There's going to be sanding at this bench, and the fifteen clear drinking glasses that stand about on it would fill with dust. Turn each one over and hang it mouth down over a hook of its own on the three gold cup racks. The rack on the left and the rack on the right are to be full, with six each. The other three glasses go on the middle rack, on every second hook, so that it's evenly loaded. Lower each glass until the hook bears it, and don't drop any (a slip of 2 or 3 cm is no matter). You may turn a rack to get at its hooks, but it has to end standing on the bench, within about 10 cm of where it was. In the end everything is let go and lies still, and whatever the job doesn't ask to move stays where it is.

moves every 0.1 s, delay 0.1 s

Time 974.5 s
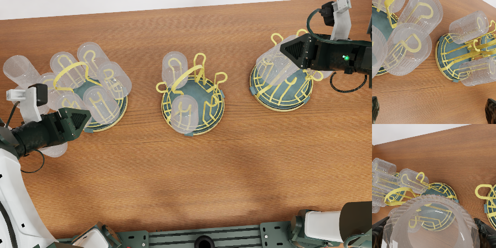C570 R557648351441561553580551531068 L435668319544564562584446496093

R523514508504494483490 L469527485496503516500
R521514507503495485490 L472526485496502513500
R523514507503495485490 L471529484495503514500
R524515507502495484490 L470532483495503514500
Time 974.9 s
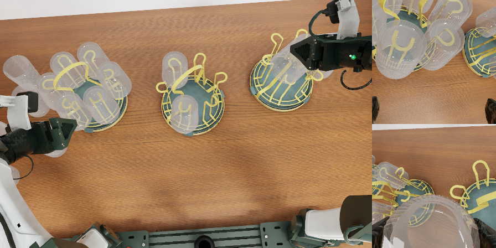C570 R564649352451567555587533537068 L424672315531572562593465494093

R523515507501495485490 L472533484495502513500
R524516507501495485490 L471535483495502512500
R525517507501495485490 L470535483495502512500
R526517506501495485490 L471536482495502511500
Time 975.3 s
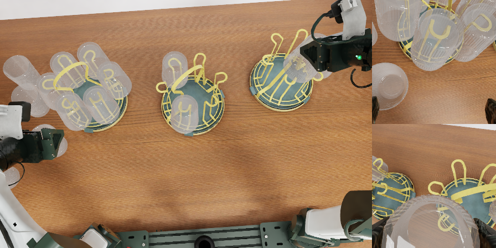C570 R571651354459572557590519540068 L414677312519576563598481493093

R519515505500496489490 L482531485494502506500
R517517505500496491490 L488530488494502504500
R515518506499496493490 L489529492495502503500
R515520505499497494490 L490531492495501501500
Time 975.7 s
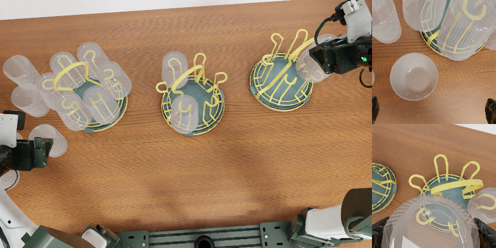C570 R577652354467574558590506543068 L406682309509578562600495492093

R513522504497497496490 L493530492495500499500
R511524503496497497490 L496527492496500499500
R509526502495498498490 L498525492496500498500
R508527502495498499490 L499524492496500497500
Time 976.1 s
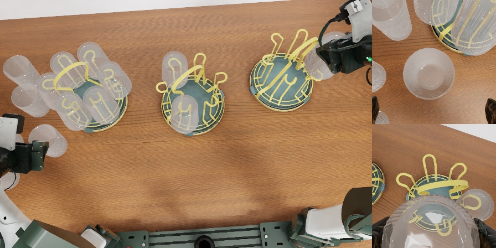C570 R580652356472574561590498544068 L401686309505579561600501491093

R507528501494498500490 L499523493496500497500
R507528501494498500490 L499523493496499497500
R507527501495498500490 L500523493496499497500
R505526501494498500490 L502522493496499495500
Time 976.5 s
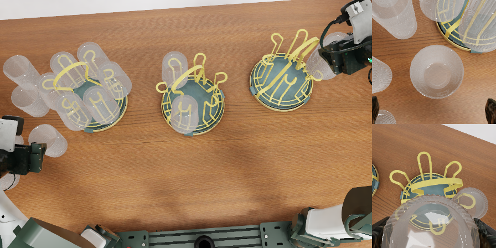C570 R583654356473574562589495545068 L399688309502579561599505491093

R503524500494499501490 L504520493496499494500
R501522500494499502490 L505518493496499494500
R501522500494499502490 L506517494496499494500
R501522499494499502490 L506517494496499494500
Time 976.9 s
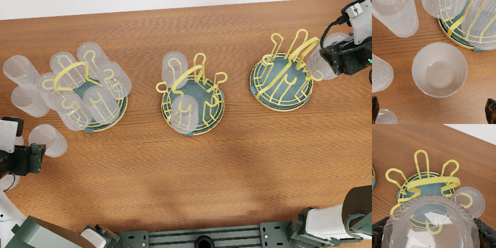C570 R583655356474575562589493545068 L398689308502579561599505490093

R500522499494499503490 L506517494496499494500
R500519500494499502490 L505514495497499495500
R500512500497499502490 L503508496498499497500
R499504499 L502504498
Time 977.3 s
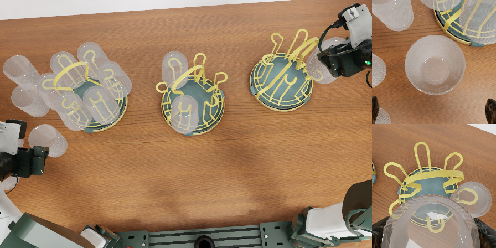C570 R584660356473577558589497545068 L399692307504581559600501491093

L501502499
R498498500
R498498500
R499498500
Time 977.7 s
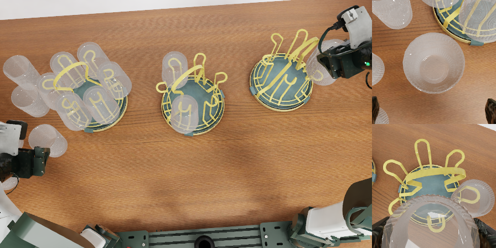C570 R584661356472577557589498546068 L400693307505581559600501491093

hold
hold
hold
R500506500499500500490 L501505504
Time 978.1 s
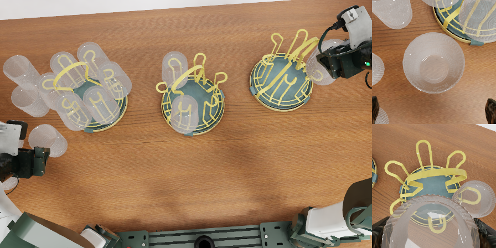C570 R583660356472577557589498546068 L400693307505581558600501491093

R501513500 L501510507
R501519500498500500490 L500513511
R501520500 L501513513
R501519501498500500490 L503513514
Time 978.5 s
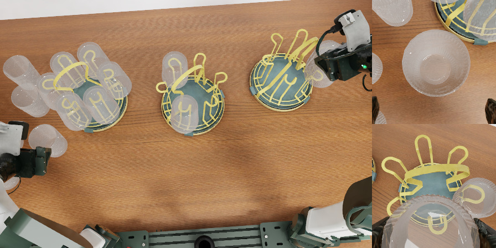C570 R584665356472578556589499546068 L399697308505581558600500492093

R501520502497500500490 L503513514
R501525502496500500490 L503513513
R502531504496501500490 L503513514
R502537503495501500490 L503513514
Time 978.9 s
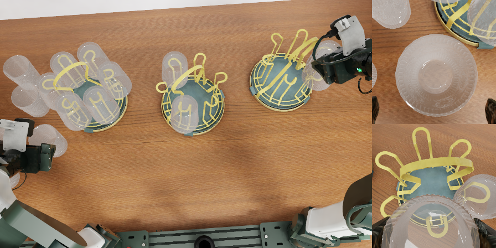C570 R584670357471578555588499547068 L399702311505581558600500492093

R502538503494501499490 L503513514
R502527501495501499490 L503509510
R503524500496501499490 L503508509
R502523500 L502507510
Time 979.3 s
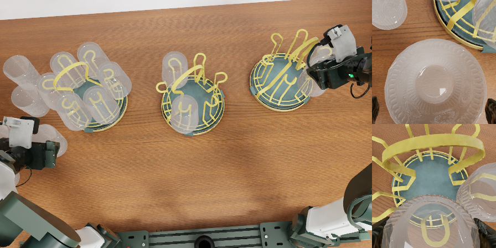C570 R584680358471580553589502546068 L400706314505582558600500492093

R503524500 L502507510
R503520499497500499490 L503505508
R503517498 L502503508
R504515499 L502503508
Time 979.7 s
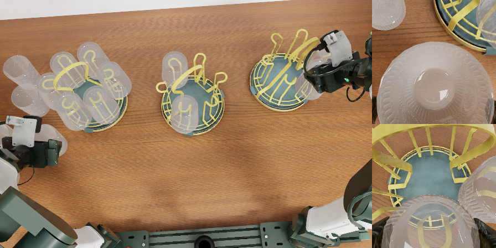C570 R584685358471580552588502547068 L400708316505582558600499493093

R504515498 L502503508
R503515498499501499490 L502503508
R503515498 L502503508
R502515497 L502503508
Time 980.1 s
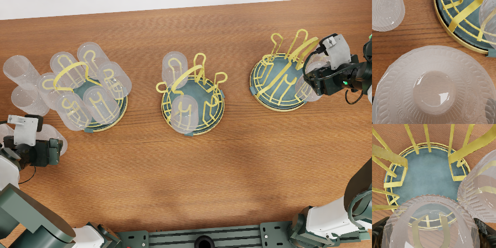C570 R585688357471580553588501547068 L400710317505582558600499493093

R503512497 L502502507
R502508498 L502501506
R502506499 L502500505
R502504500 L502499505
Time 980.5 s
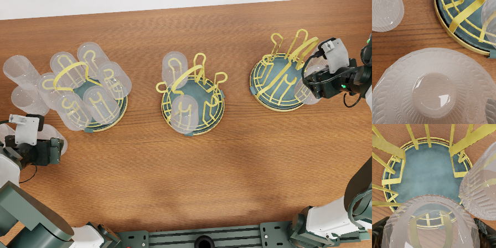C570 R585690357471580552589501546068 L400711317505582557600499493093

R502504500 L501499506
R501504500 L501498506
R501504500 L501499504
R501504500 L500498503
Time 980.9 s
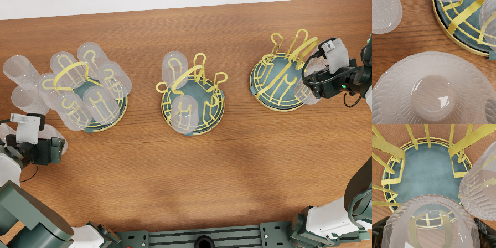C570 R585690357471580552589501546068 L401711318505582558600500492093

R501504499 L500499502
R501504499
R501502499
hold
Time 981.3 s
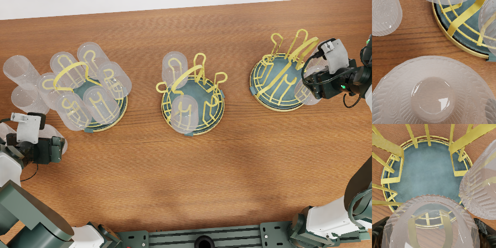C570 R586691357472581552589501546068 L401711319505581558600500492093

hold
hold
R501500500501500499518 L499499500501500500460
R501500500501500499518 L499499500501500500460
R500501500500500500515 L500499500501500499460
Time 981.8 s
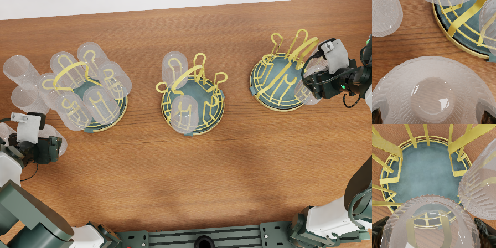C570 R586691357472580553589501546076 L400711319504581558600500492076

R499502498 L500499500501500499460
R499501498 L500499500501500499460
R499501498
R501489494 L501485500
R503477490 L502471500500501500490
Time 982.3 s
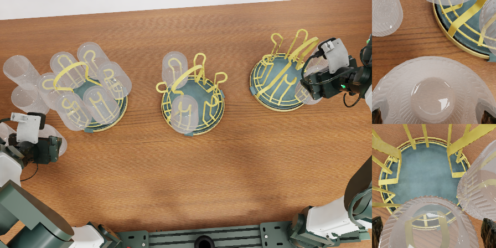C570 R586691357472581552589501546084 L401711319505581558600500492076

R507458489500500502500 L502448502501500498490
R510437494504500504500 L497428506504500498490
R505426499506501509500 L494411512508499496490
R500442504508500507500 L494430514509499499490
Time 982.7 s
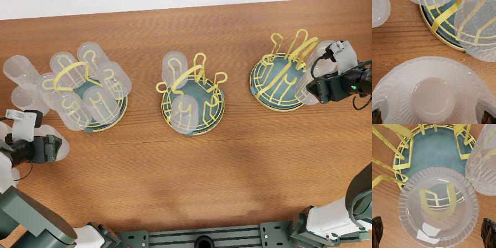C570 R588685350468584544589511543084 L404701316514585551599489492076

R494447504506500511500 L499432512509499494490
R486457500503501513500 L506438507506498490490
R482459503503502515500 L508436509507498488490
R478468502501502516500 L507441512508498487490
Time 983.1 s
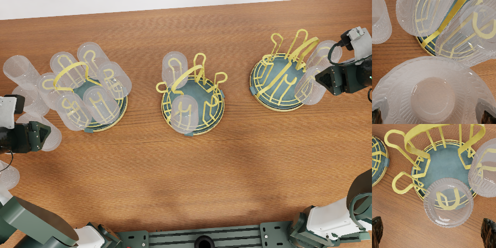C570 R586671349461580545588519543084 L406682317521582553598480493076

R482475503501502512500 L506460509506498489490
R480476503500502513500 L509461509506498489490
R477476501499502514500 L515458508505498486490
R474474501499502516500 L519453509505498485490
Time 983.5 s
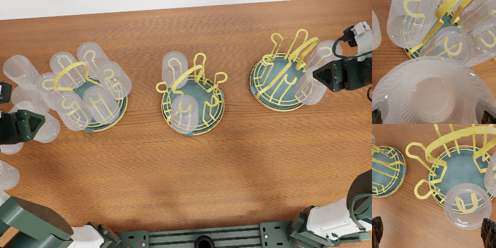C570 R582666347453576544587531539084 L409671319530579554594467495076

R471474501499502517500 L524453513507498484490
R469474500498502518500 L530456513506498482490
R471474499498502517500 L532461513506499482490
R470472498498502517500 L536463514505498481490
